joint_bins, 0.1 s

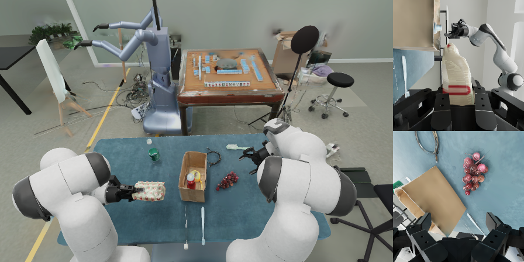R joints -23 12 2 -124 41 106 -55, 484 -279 185, -8 71 -70, -57 -61 -55, 85. L joints 4 15 38 -146 -58 67 31, 310 238 228, 7 -100 5, 1 5 100, 25. Camera -117 -55 1086, 69 4 -72, 2 -100 -3

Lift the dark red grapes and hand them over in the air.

131 130 128 131 122 131 138 255 130 132 129 132 131 130 130 74
